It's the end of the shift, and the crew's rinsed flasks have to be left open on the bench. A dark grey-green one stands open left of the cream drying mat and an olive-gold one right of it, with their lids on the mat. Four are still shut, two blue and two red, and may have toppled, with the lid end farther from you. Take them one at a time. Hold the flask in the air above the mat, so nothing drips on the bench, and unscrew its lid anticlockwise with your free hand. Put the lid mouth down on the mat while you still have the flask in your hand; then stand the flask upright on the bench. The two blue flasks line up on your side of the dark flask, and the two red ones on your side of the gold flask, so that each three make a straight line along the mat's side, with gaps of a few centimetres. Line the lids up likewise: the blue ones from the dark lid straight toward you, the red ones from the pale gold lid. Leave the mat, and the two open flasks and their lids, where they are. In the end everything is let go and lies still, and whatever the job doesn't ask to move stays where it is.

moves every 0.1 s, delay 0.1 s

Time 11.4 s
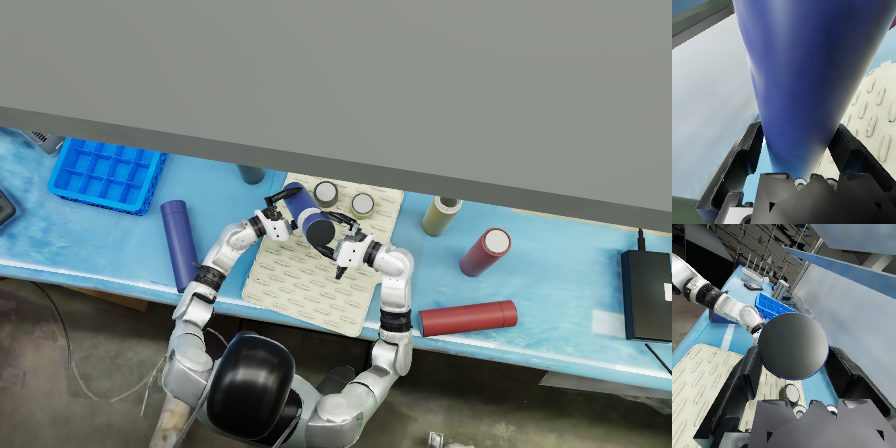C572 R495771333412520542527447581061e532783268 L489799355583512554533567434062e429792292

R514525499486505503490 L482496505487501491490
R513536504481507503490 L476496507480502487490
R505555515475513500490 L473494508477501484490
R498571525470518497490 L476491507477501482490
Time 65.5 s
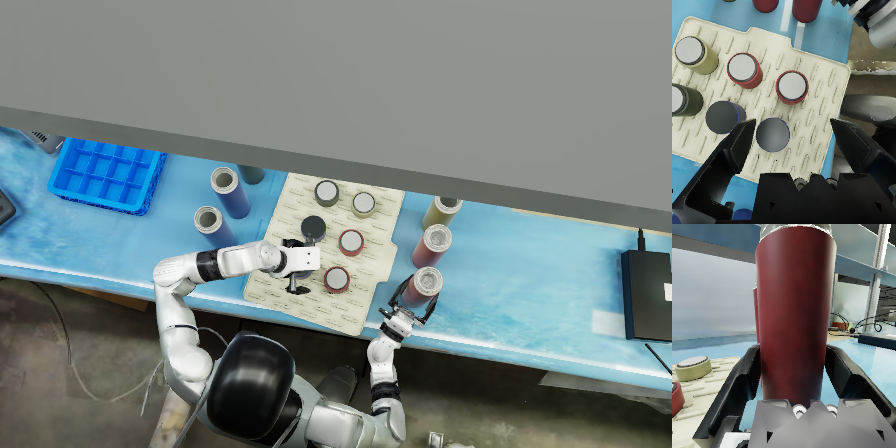C572 R554805310549473583586498449062e530799234 L491804315552586500499501400084e425765306

R496501500 L497493498
R497501500 L501496499
R498502500 L501497500
R498502499 L501497500
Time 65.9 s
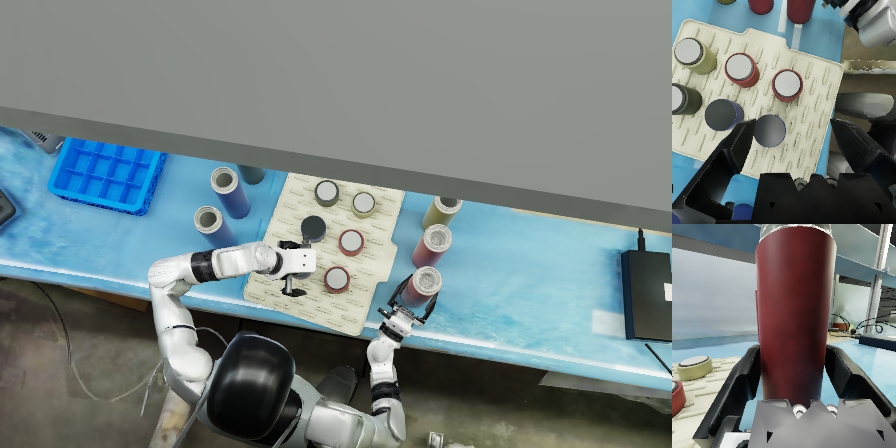C572 R553805310548473584586497450062e530799234 L490803314552585500498500400084e424764305

R499501499 L501497500
L501497500
L501498501
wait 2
L501498501
hold
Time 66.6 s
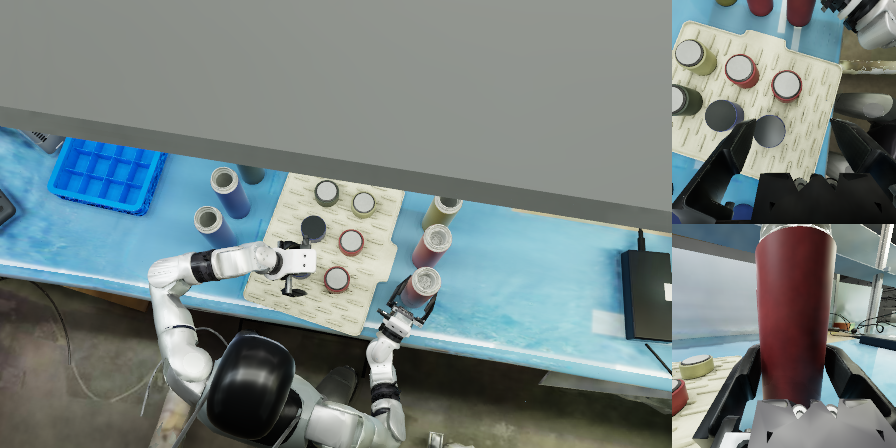C572 R553805310548473584586497450062e530799234 L491803314552585500498501400084e424764305

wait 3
R500502500
R500504500
R500504500500500500523
R500503500500500500523
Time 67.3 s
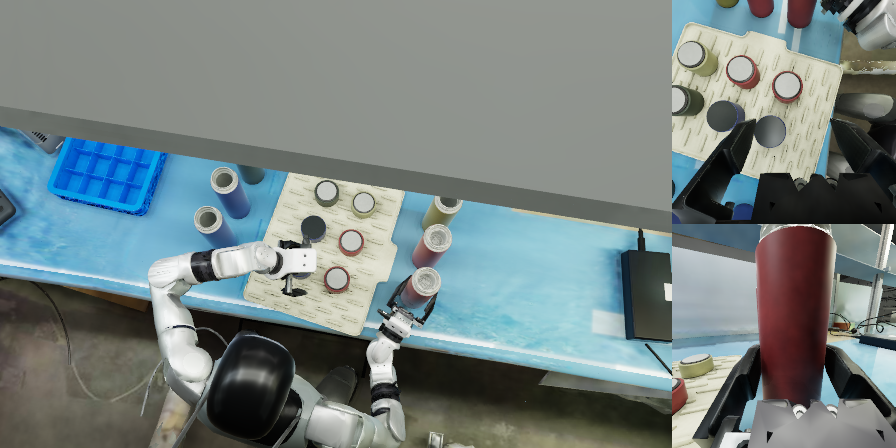C572 R553806310547473584587497450064e529799234 L491803314552585500498501400084e424764305

R500503501499500500520
R500503500
R500503500
R500503500
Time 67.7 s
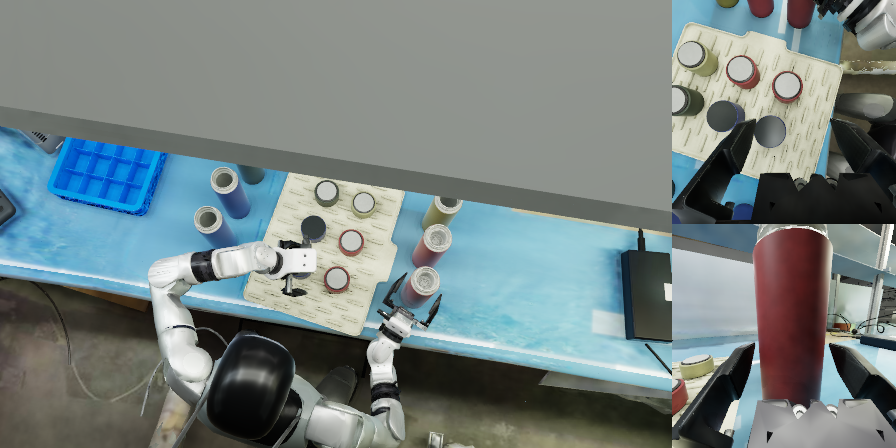C572 R553806310547473584587497450084e529799234 L491803314552585500498501400084e424764305

R500503500
R500502500
hold
R496500494
R492499487
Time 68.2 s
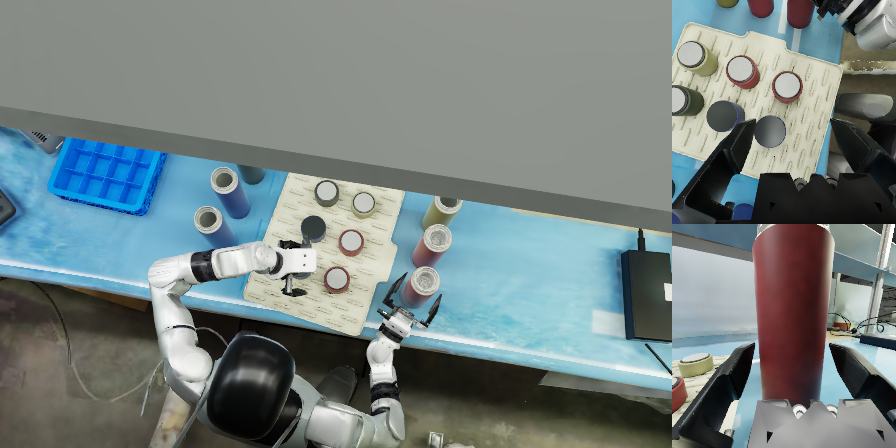C572 R553806310548474584587497450084e529799232 L491803314552585500498501400084e424764305

R482496474
R476492465
R476491469
R481490478503499499500
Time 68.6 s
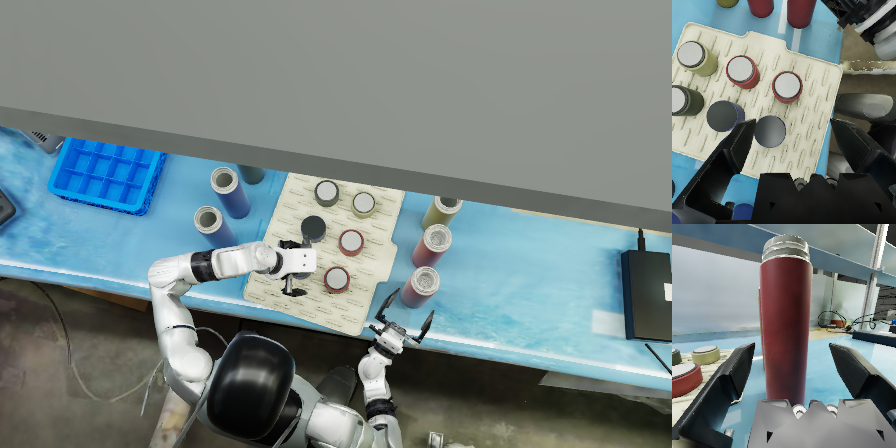C572 R547806299548475584586496449084e528798225 L491803314552585500498501400084e424764305

R490493490
R495496495
R498497499
R499498499
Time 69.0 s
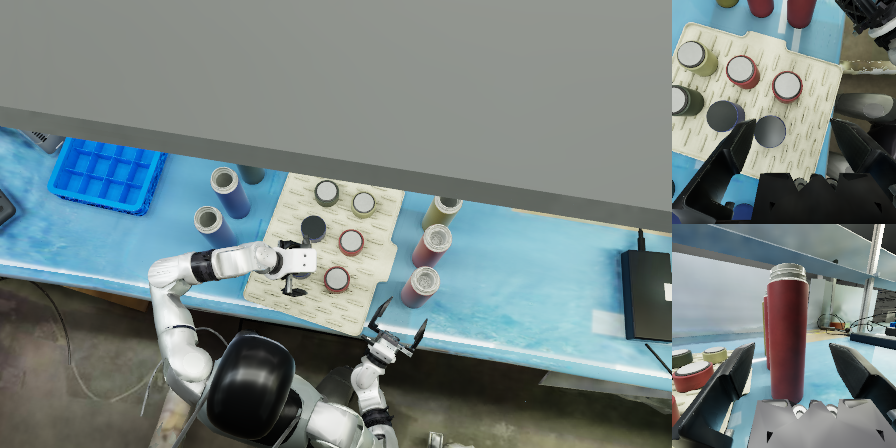C572 R544805297548473584586496450084e527798221 L491803314552585500498501400084e424764305

R499499499
hold
hold
hold
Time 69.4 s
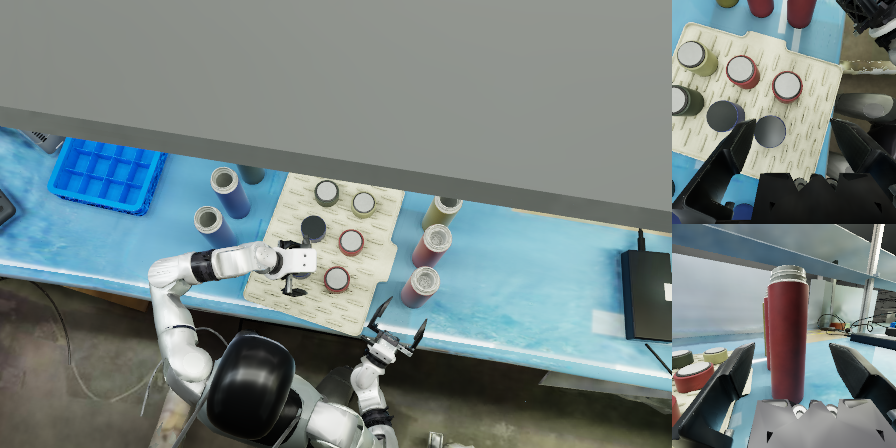C572 R544805296548473584586497450084e527798221 L491803314552585500498501400084e424764305

hold
hold
hold
hold
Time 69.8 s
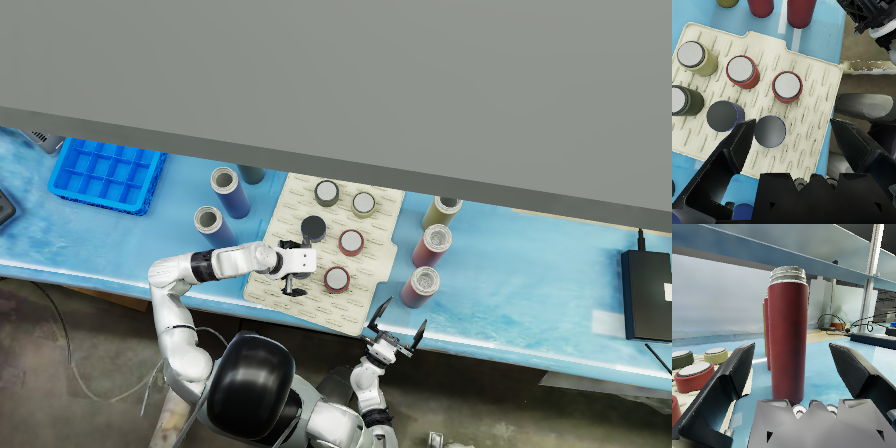C572 R544804296548473584586497450084e527798221 L491803314552585500498501400084e424764305

hold
hold
hold
hold
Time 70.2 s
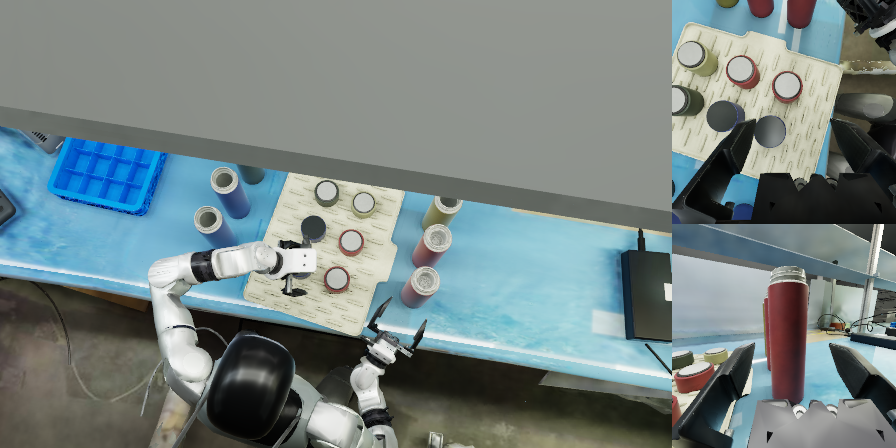C572 R544805296548473584586497450084e527798221 L491803314552585500498501400084e424764305

done
